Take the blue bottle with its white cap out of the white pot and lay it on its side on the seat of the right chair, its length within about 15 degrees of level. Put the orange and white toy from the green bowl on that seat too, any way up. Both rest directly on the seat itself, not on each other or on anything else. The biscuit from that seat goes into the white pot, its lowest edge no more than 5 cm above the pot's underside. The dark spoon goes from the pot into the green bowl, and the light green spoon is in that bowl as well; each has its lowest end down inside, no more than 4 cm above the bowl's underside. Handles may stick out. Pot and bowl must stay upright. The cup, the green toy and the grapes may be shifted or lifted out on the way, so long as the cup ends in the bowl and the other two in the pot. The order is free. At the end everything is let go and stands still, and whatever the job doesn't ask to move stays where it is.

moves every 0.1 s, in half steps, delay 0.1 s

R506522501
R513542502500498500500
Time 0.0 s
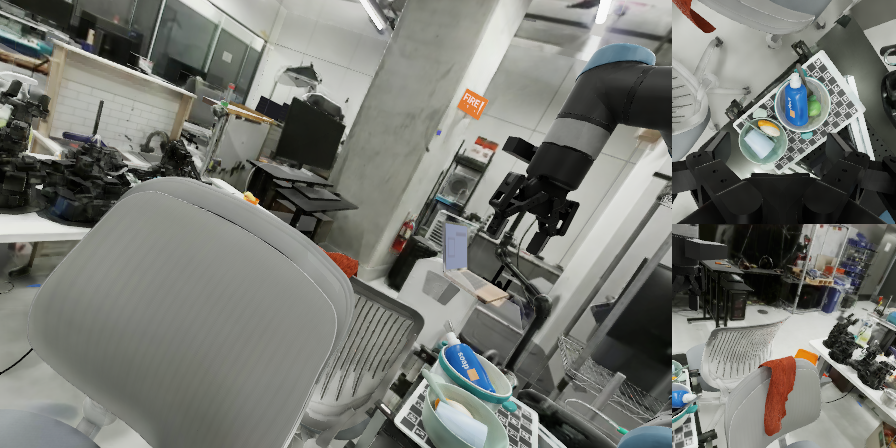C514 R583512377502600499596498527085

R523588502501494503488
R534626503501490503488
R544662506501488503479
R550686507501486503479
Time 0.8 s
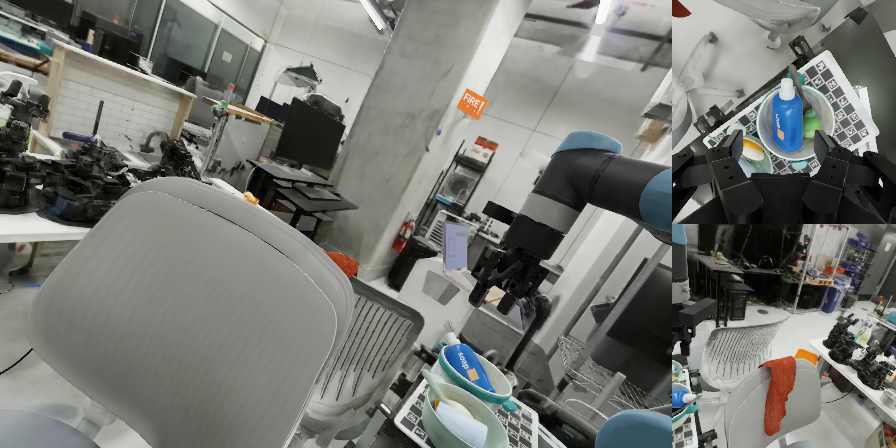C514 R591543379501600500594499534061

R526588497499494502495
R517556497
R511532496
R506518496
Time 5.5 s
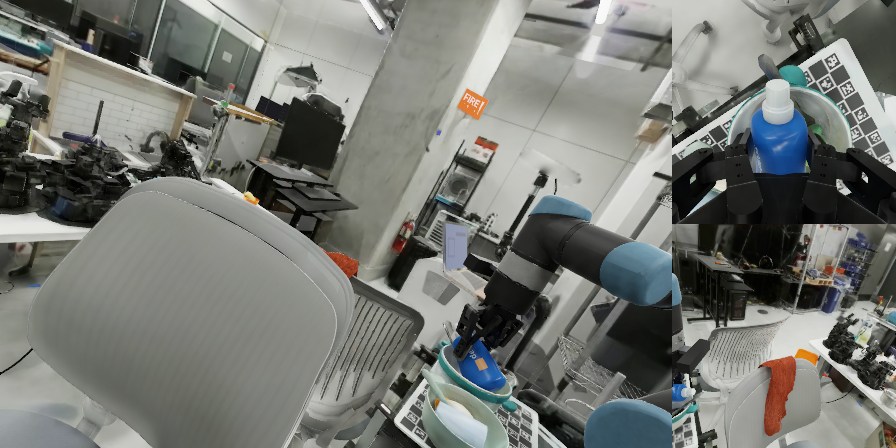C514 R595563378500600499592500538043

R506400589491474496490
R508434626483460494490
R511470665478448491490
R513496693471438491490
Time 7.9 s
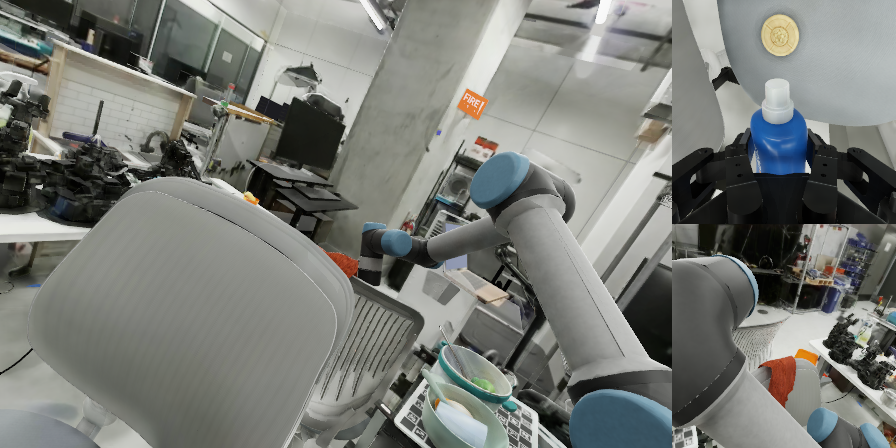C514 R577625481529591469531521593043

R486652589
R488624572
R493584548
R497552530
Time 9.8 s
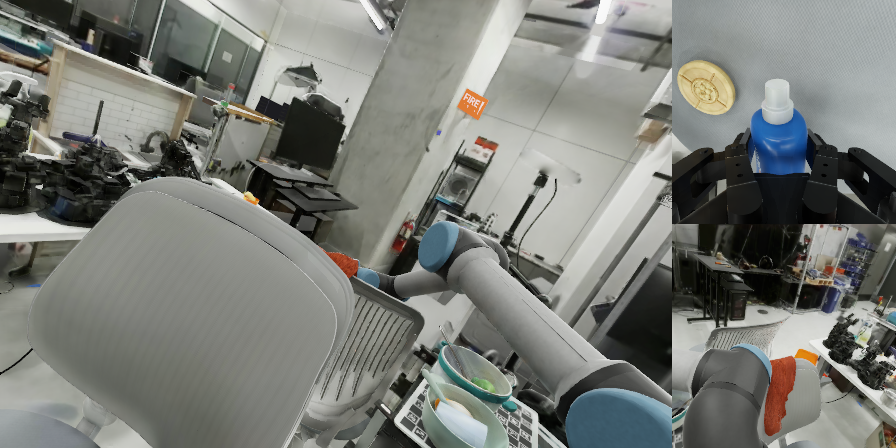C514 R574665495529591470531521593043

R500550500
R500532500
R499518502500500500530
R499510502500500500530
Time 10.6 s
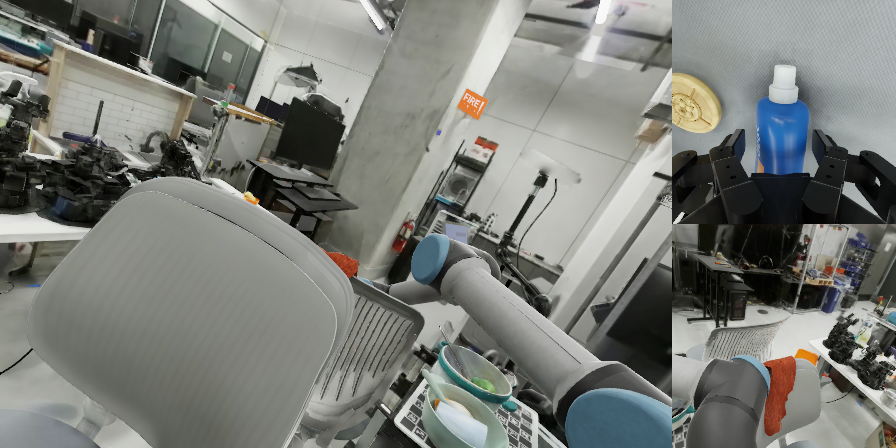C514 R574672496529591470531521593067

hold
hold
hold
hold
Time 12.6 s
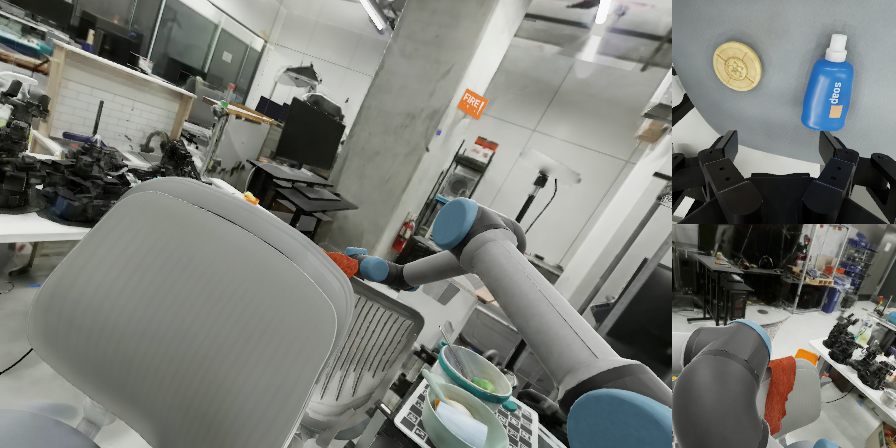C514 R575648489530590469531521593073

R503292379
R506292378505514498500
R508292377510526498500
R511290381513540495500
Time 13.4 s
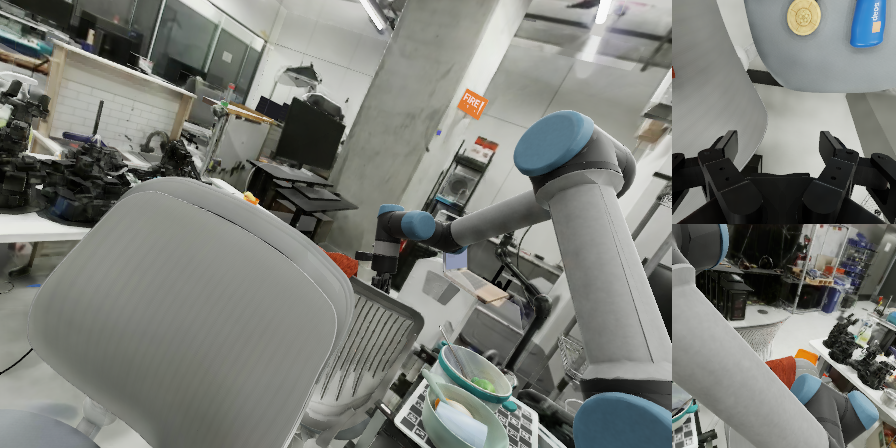C514 R577599462526592469550515585073

R523290384520562492500
R523292380520562492500
R524296376521564493500
R521310359521566493500
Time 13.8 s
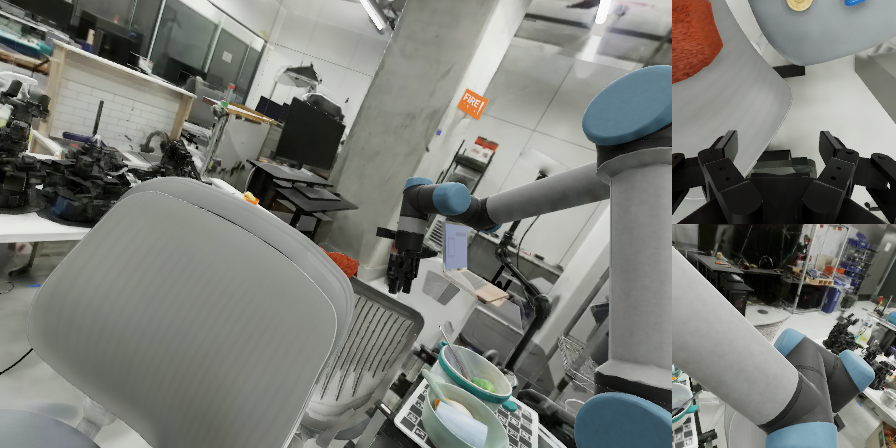C514 R580575448522593471570506571073

R519324345521568493500
R515352323524574492500
R510376305525580490500
R503414288525584490500
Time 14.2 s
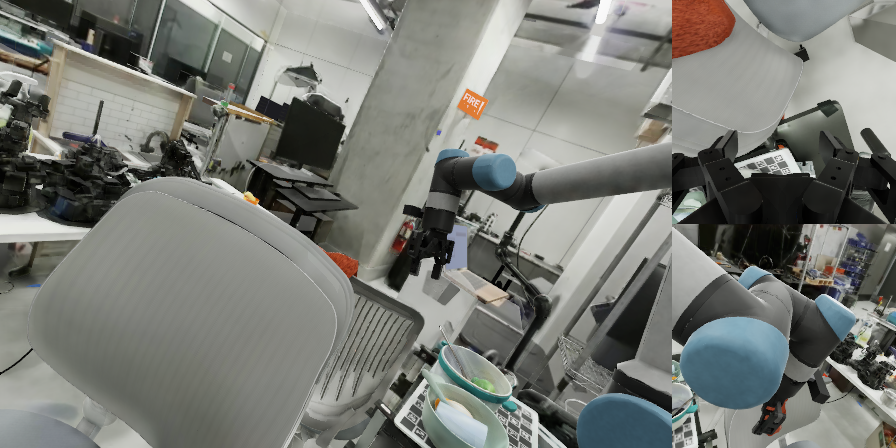C514 R582553431517595474587498549073

R499444277527584491500
R495474271527582491500
R493496268525580490500
R491512267525580490500
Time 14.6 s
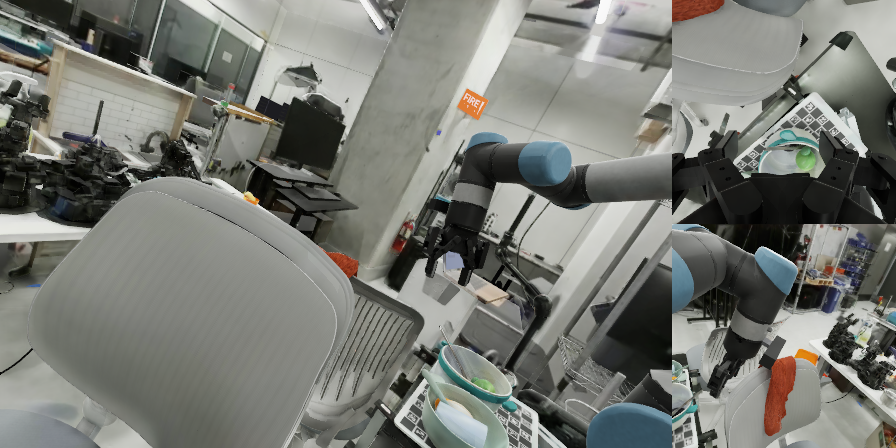C514 R582545405513597479598490516073

R491522267525578490500
R491526267524578492500
R491528267524578492500
R491530285523572493500
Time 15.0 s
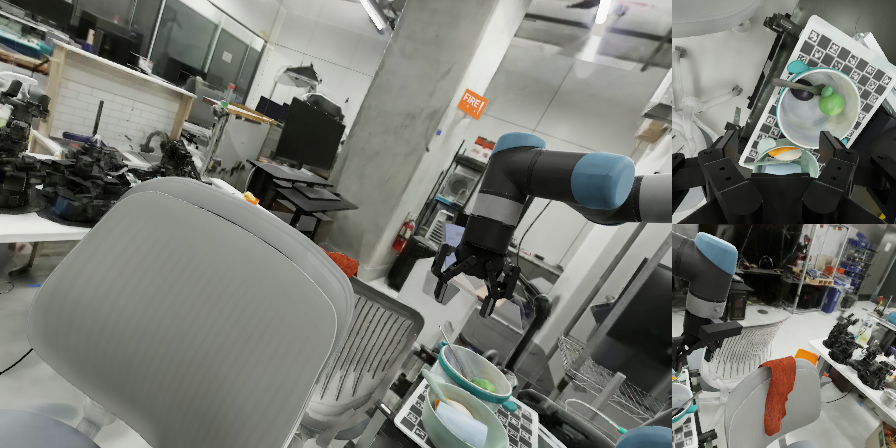C514 R581547378512598485597485482073

R492530301521568493500
R494538342518554495500
R497546378513540495500
R500558418508526497500
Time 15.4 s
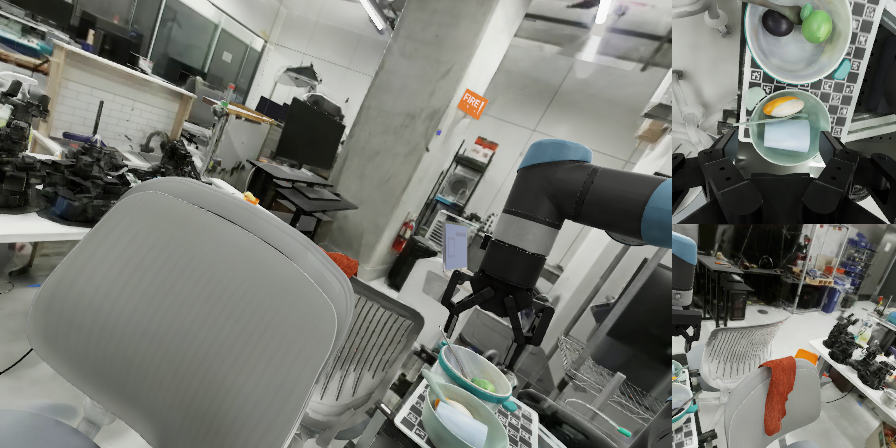C514 R579551354512599490588485454073

R501566447505514498500
R501554470503508499500
R502538483
R503522490
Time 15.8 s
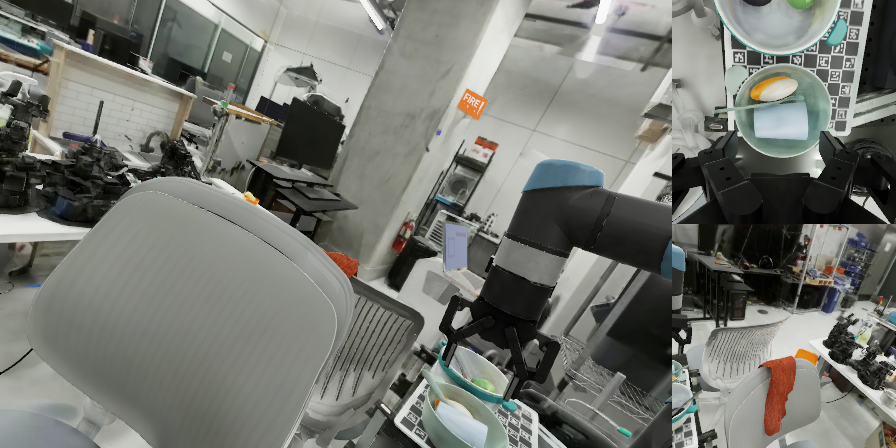C514 R579558346512599492583486447073

R503512495
R502506496
R502504496
hold
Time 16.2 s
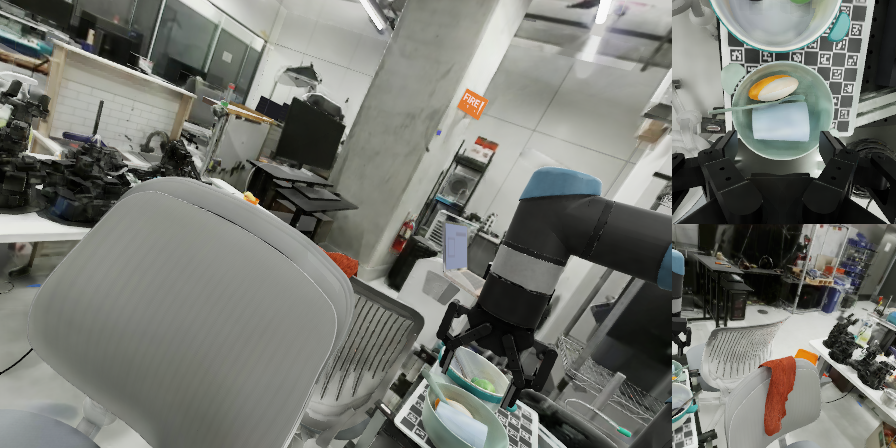C514 R579559346512599492583486446073

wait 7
R504518497
R507536495500504500500
R508550493
R510558494
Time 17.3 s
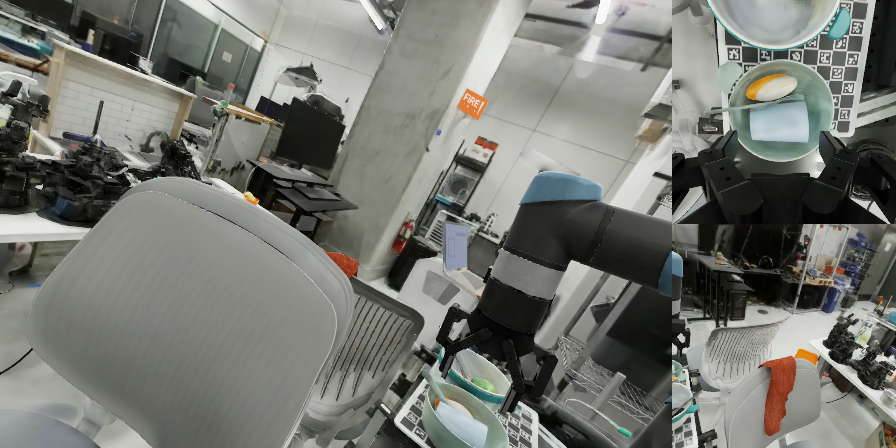C514 R580561345512599492583486446073

R508558493
R507558495
R506544496
R504530497
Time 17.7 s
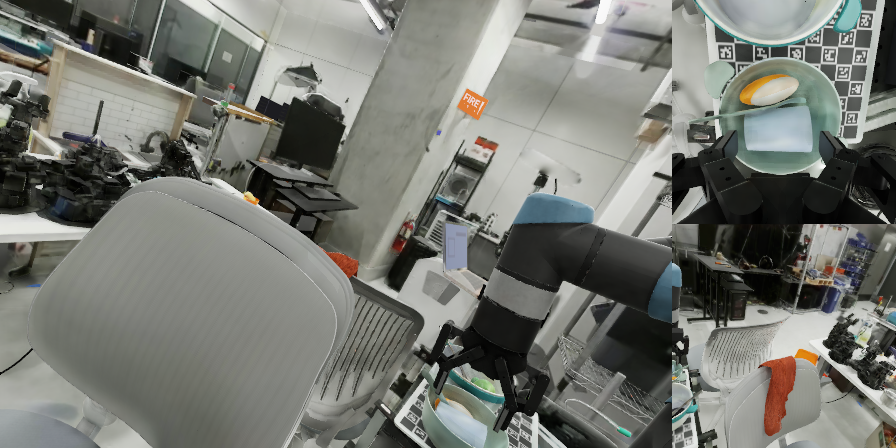C514 R581568344512599492582486445073

R504518497500500500460
R503508499500500500460
R503504499500500500460
R500502500
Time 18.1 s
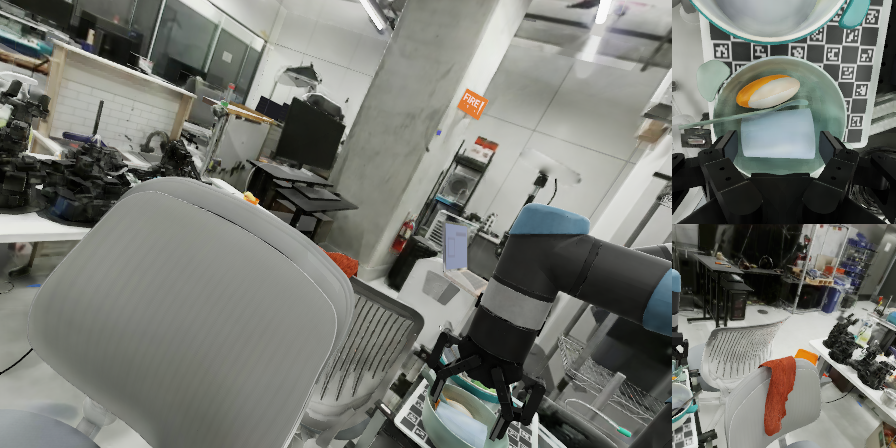C514 R581571344511599492582486445069

R500502500500500500460
R500502500500500500460
R500502500498500499460
hold
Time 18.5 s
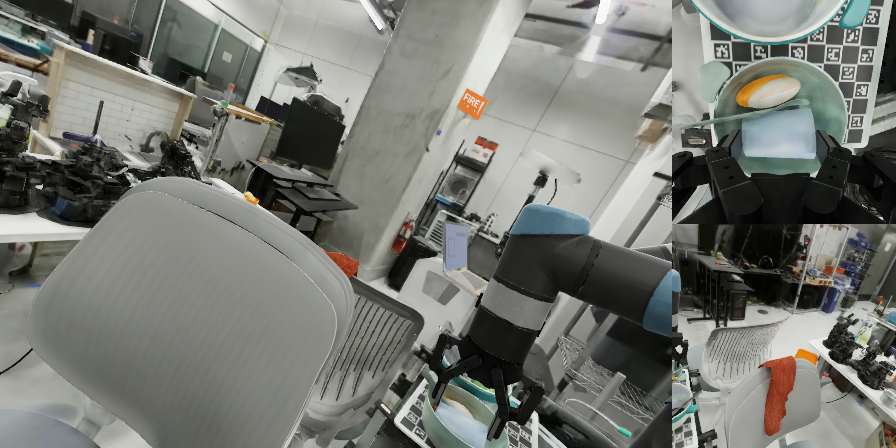C514 R581571344511599492582486445065

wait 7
R501482498
R501464498
R497432492
R491404487
R486410482502488501490
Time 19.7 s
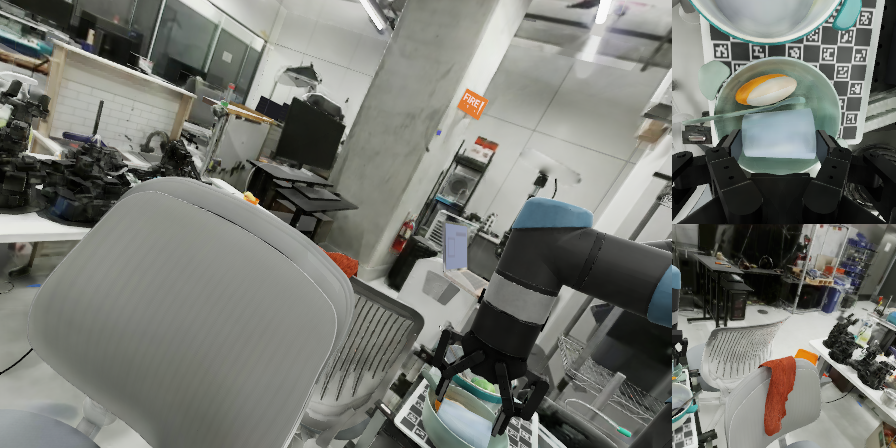C514 R581567344512599492582485445065

R483424476502478501490
R482446473502462501490
R480464473502450501490
R475478465500432500490
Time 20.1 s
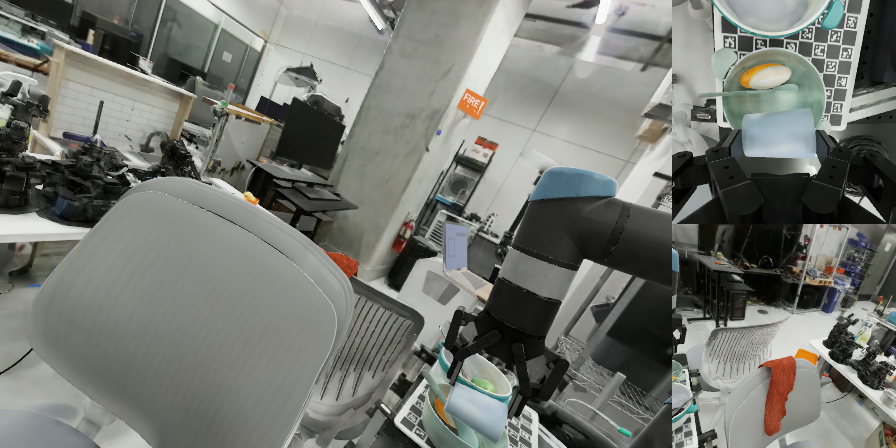C514 R579558341512599493586486452065

R471488459500420500490
R464494449500402500490
R458498440500390500490
R454500435500380500490
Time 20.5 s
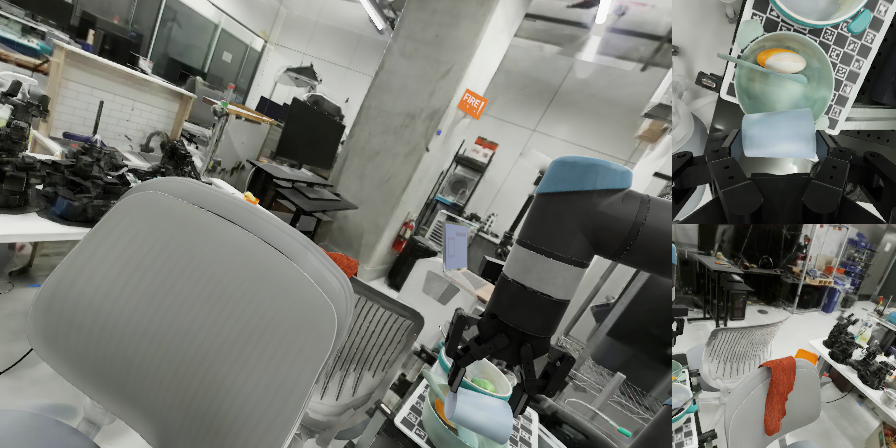C514 R576556336514599497597486481065

R449502431500374500490
R451504432500376500490
R452506434500380500490
R459508442499390502490
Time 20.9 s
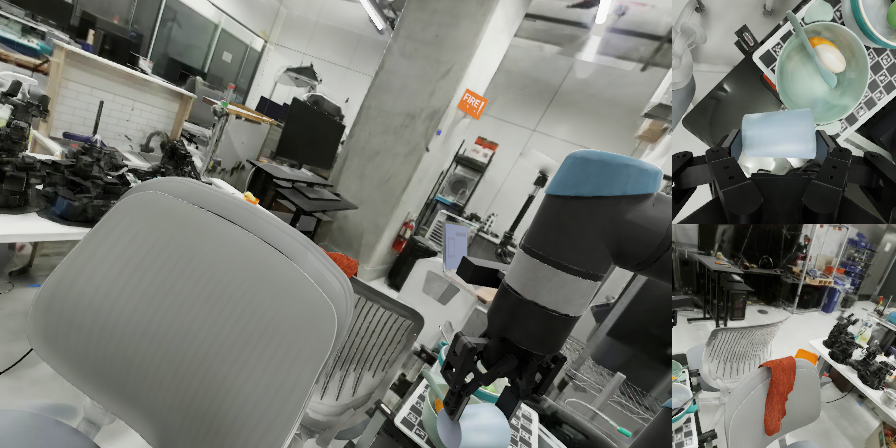C514 R571557328514599504594486531065

R464510451501398503490
R468514460501408503490
R472518466502416501490
R475548468502438501490
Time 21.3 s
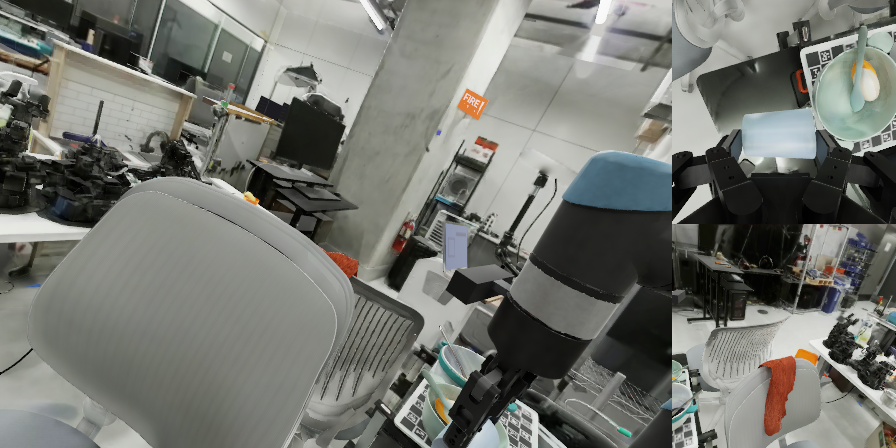C514 R567558322510599509573486568065

R477578469500458500490
R483610476500476500490
R488634483500488500490
R494628490500494500490
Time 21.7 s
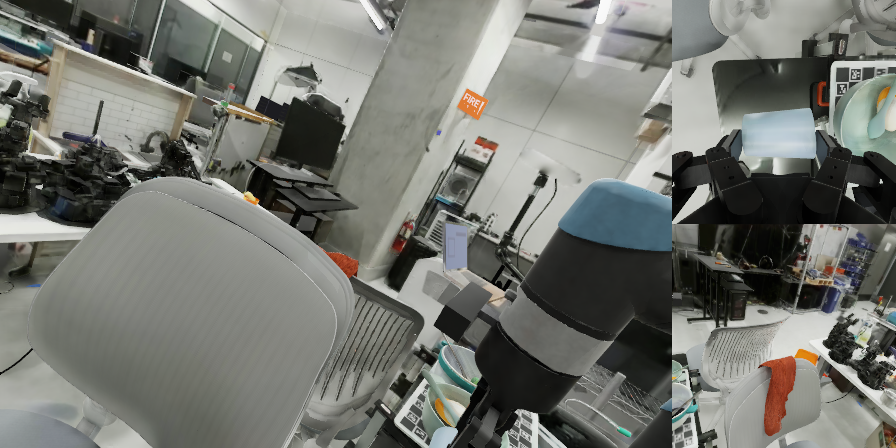C514 R564566318508599511557486581065

R498616495
R502594496
R503574499
R503550499
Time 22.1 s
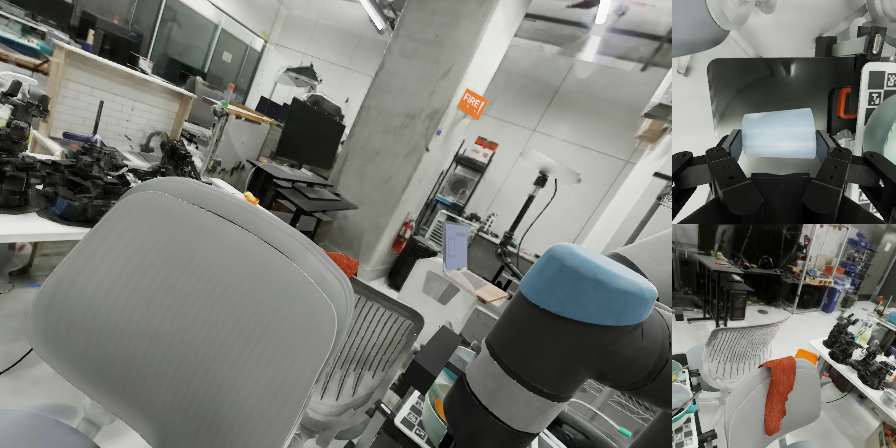C514 R563580317507599511556487582065

R503532499
R501518498501500498514
R500510500501500498513
R500506500501500498513
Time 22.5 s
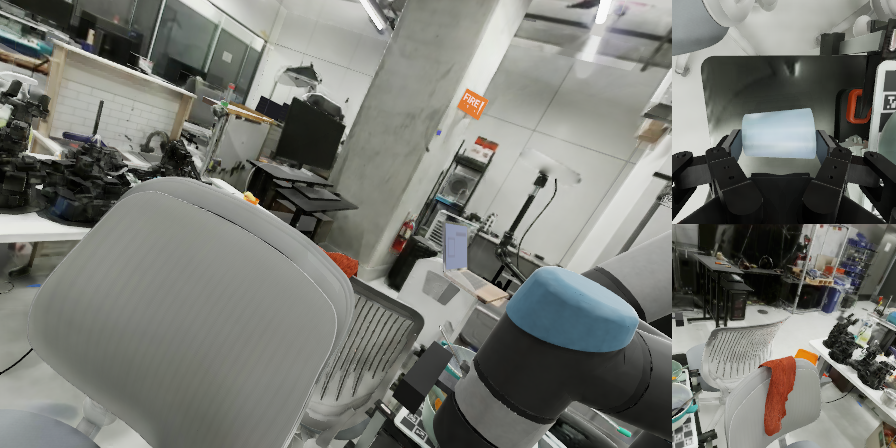C514 R563585317507599511556486582065

R500502500500500500513
R500502500500500500513
R497500501
hold
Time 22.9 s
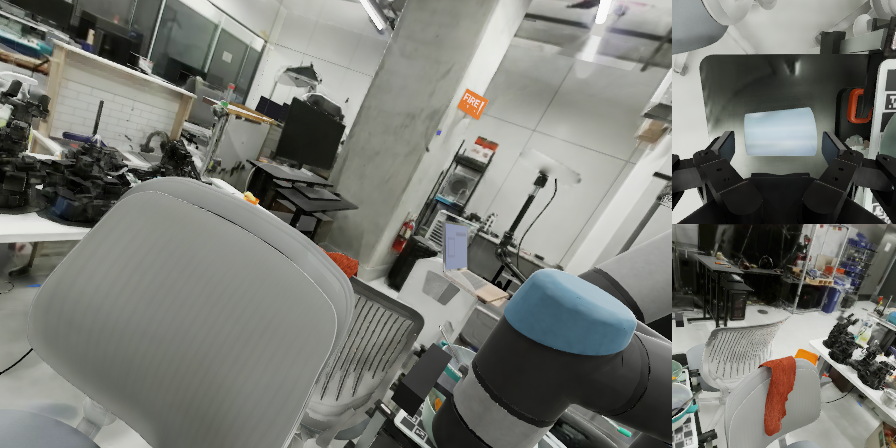C514 R563585317508599511556486582078

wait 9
R499478497
R498458495
R495414491
R491378487
R495364502
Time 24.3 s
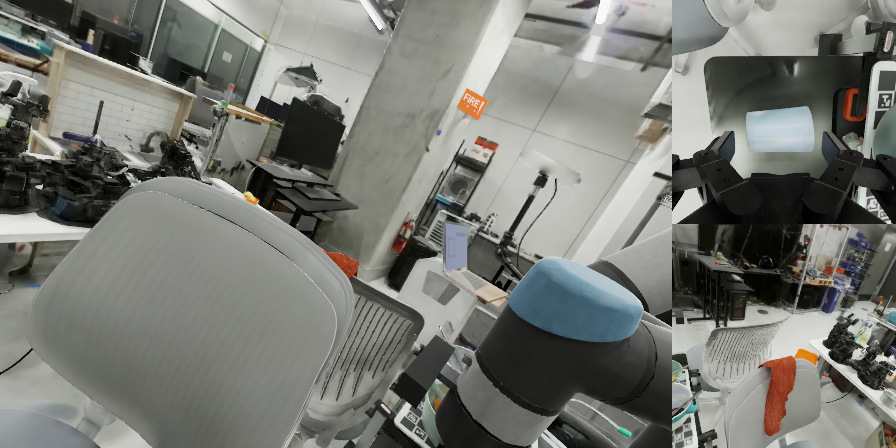C514 R563581317508599511555486582078

R498360517499498502500
R513384560496498505480
R525408596490498506480
R538436638487498509463
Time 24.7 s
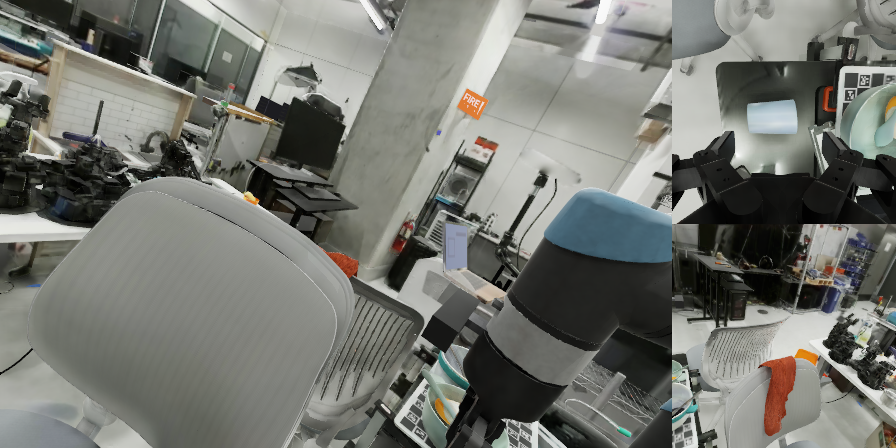C514 R562565319508599511555487582078

R546458667486500511463
R551472676486500511460
R552482676486500511469
R544488648489500510473
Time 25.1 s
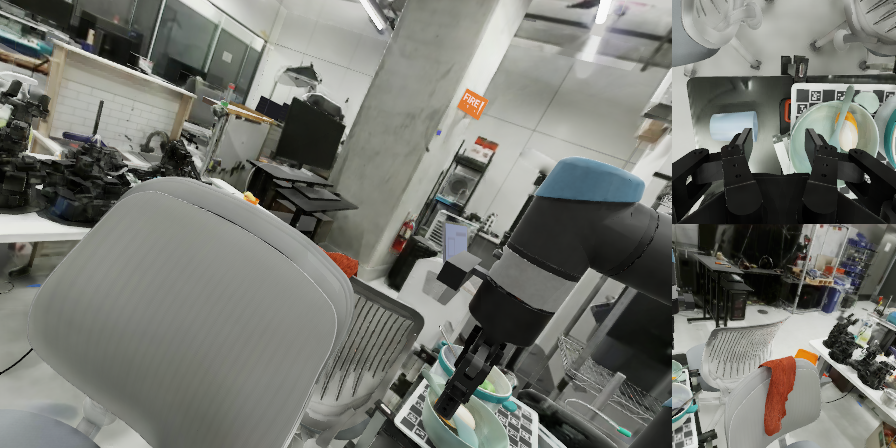C514 R567559338504600505555494583044

R537490620489498508480
R526494579493498505489
R518496546496500503494
R511498523
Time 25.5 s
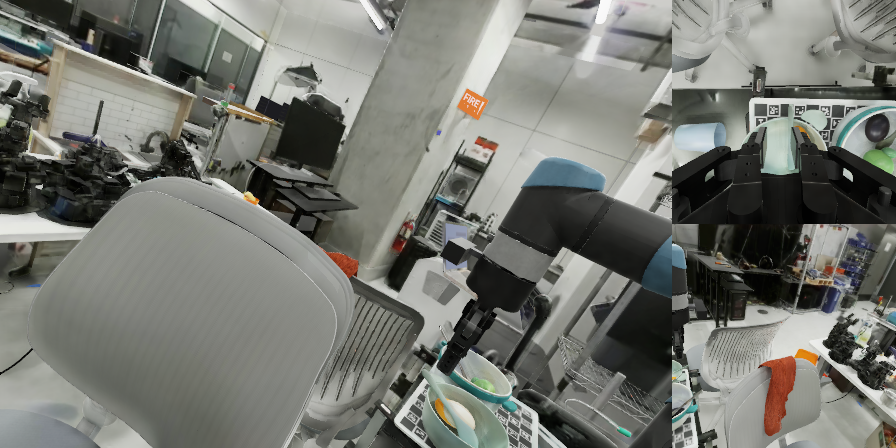C514 R571558353500600501555499583022

R506500510
R505500503
hold
hold
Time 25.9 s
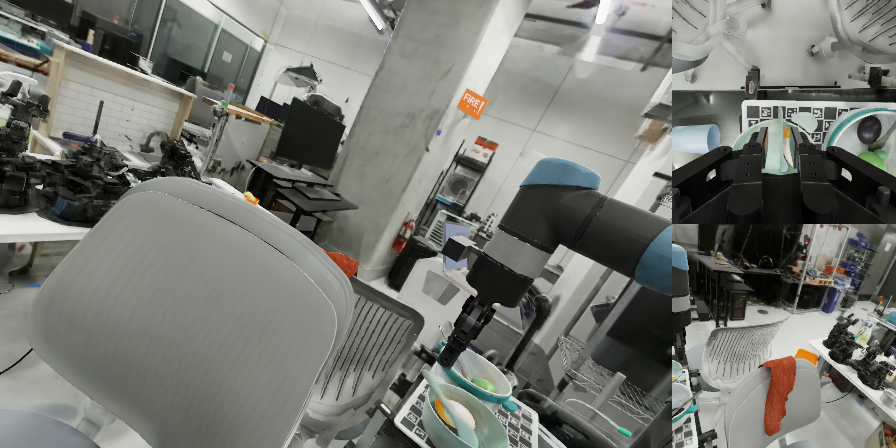C514 R572557356500600500555500583021

hold
hold
hold
hold
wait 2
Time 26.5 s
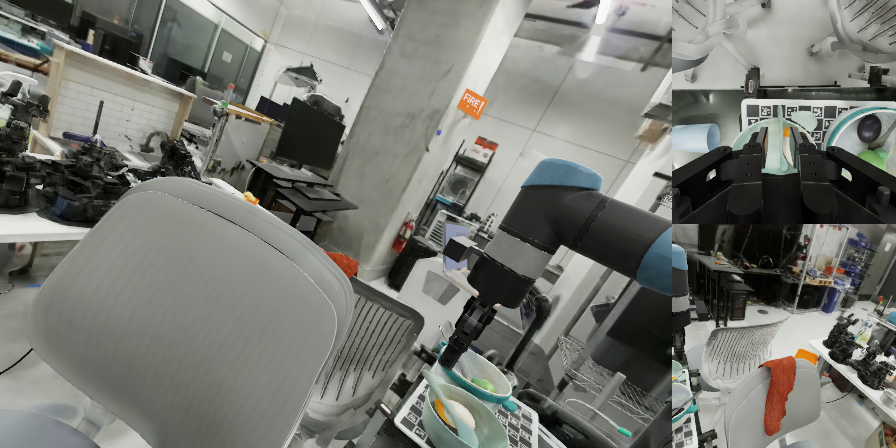C514 R572557355500600500555500583021

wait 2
R492518507500496500500
R485536513
R481548515500494500500
R481556515
R488556512
R492554507
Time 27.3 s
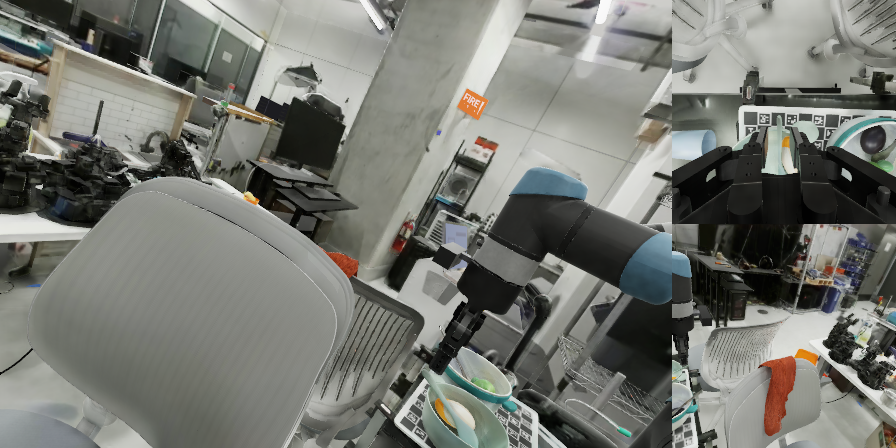C514 R570562357500600500554500584021

R496542505
R496528503
R499516502500500500479
R499510502500500500479
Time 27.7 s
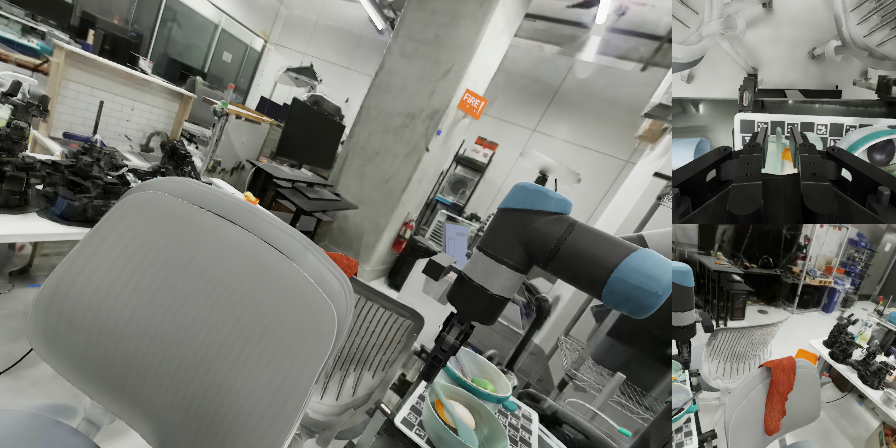C514 R570567358500600500553500585021

R500506500500500500479
hold
R500502500500500500489
hold
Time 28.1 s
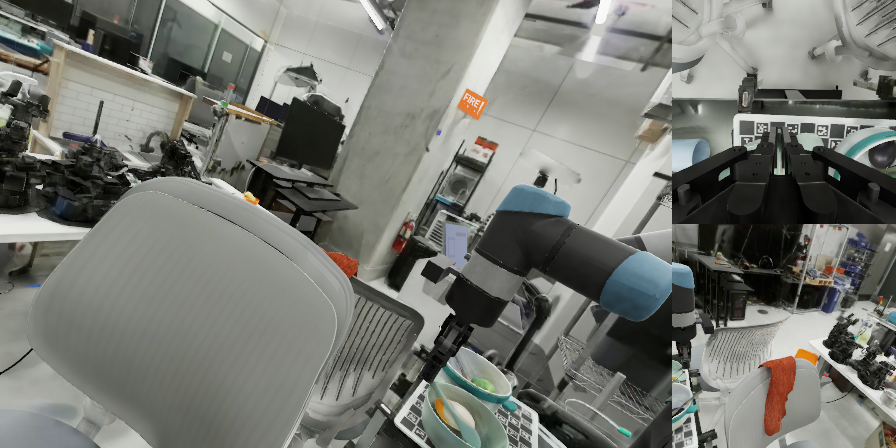C514 R570568358500600500553500585003

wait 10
R493496492507502495497
R487490485516506490497
R478484472528512483497
R472480462538516476497
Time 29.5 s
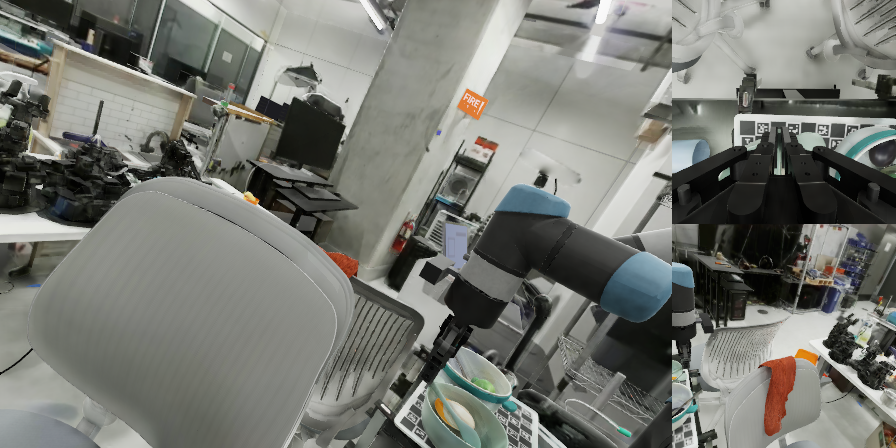C514 R569568357502600503554497584003

R466484455545518475497
R465490452549520473497
R467496457545518475497
R470500461539516479497
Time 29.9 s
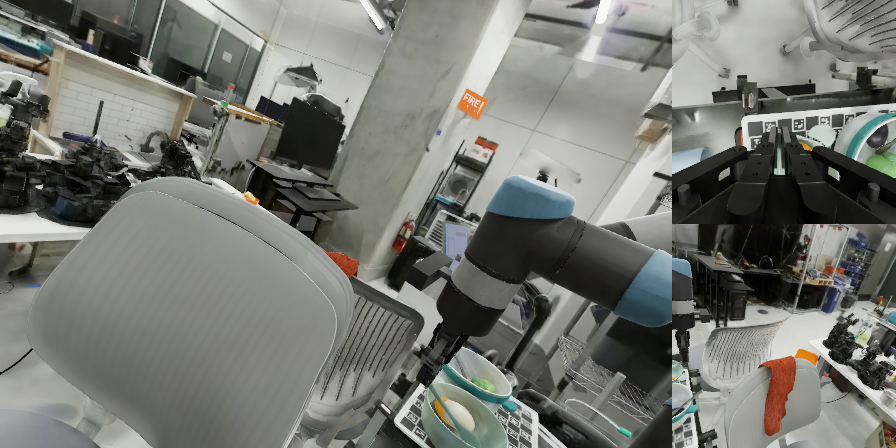C514 R566566352513597519558477578003

R477500473529510485497
R485500481518506491497
R491500491511502496519
R494500495505502498519
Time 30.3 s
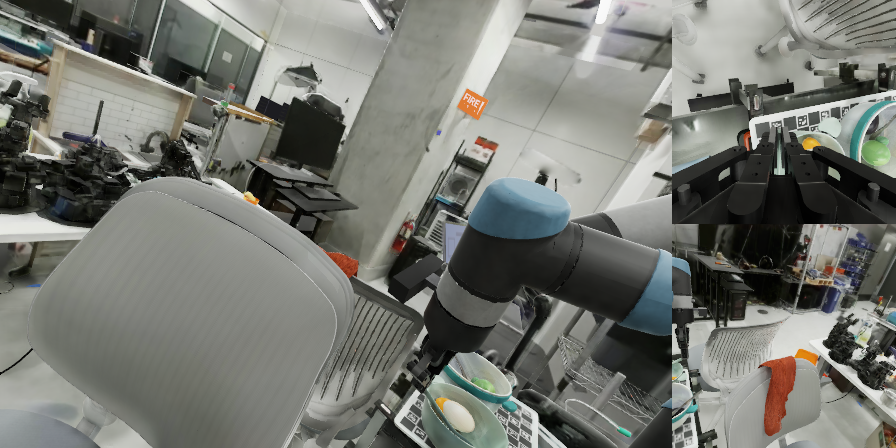C514 R563567348522593530560463571003

R496498498503500499519
R498498499500500500519
R498498499500500500510
hold
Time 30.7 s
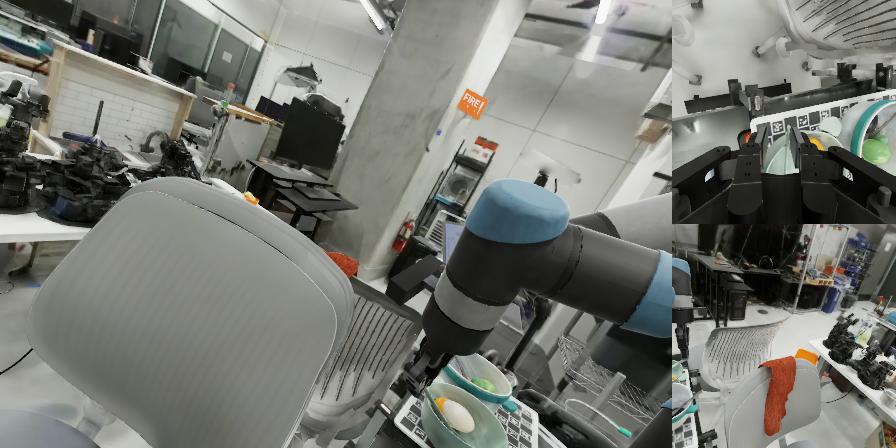C514 R563567348522592532560462570022

hold
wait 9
R503480499
R504460500
R524460501500488500500
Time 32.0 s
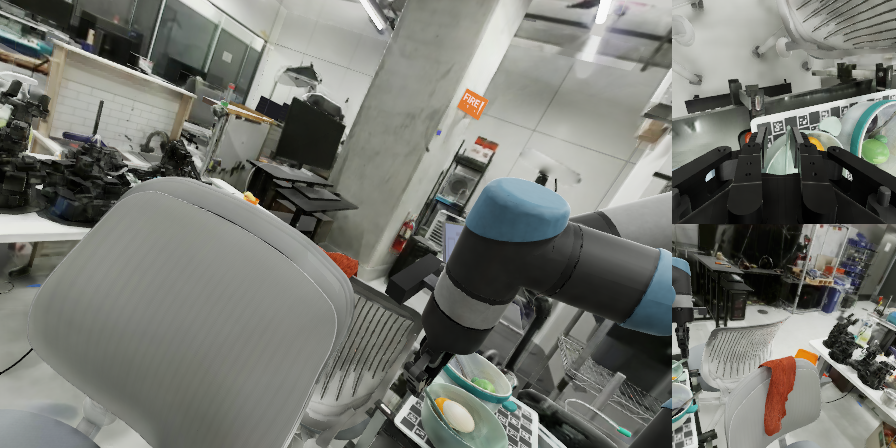C514 R563566348522592531560462570022

R544466501498478499500
R584488501496458498511
R617508501495444496511
R622518501495442496514
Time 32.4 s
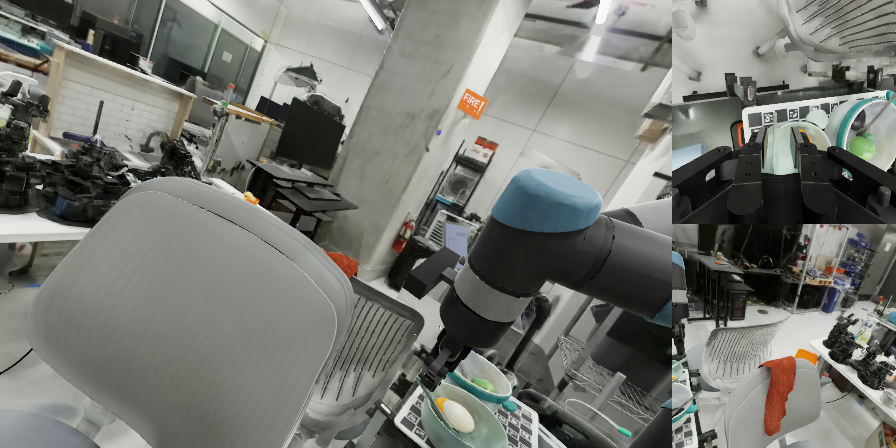C514 R568562348520593532554462575022

R615524502495446496514
R584520501497462496507
R555514502498476499500
R530508501500486500500
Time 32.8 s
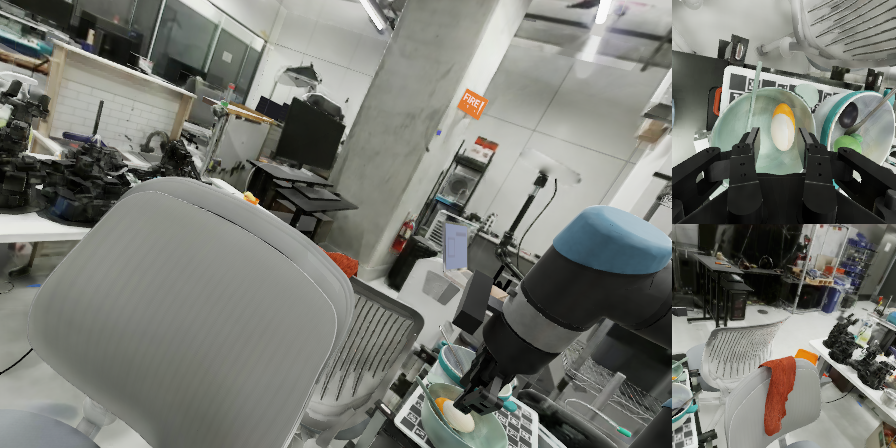C514 R581564348514593534536463586035

R517504502500494500500
R509502500
R506502501
R504502500
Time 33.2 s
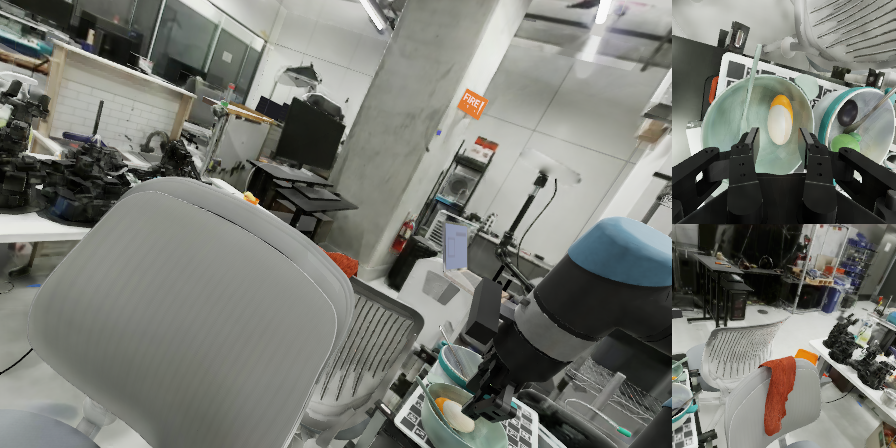C514 R583565348512593535532463587036

R504502502
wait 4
R505522507497502501500
R508542515495504502500
R508556520495506502500
R509562522495506502500
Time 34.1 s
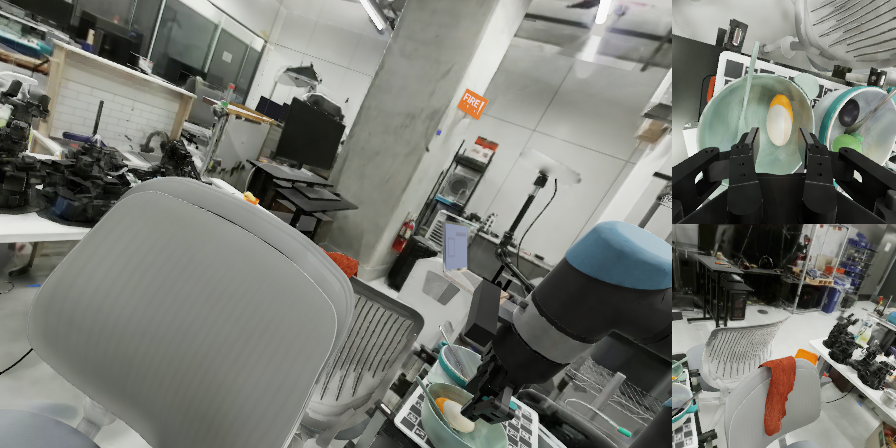C514 R584567349512593534533464587036

R508558520
R506550514
R506542510
R504536506
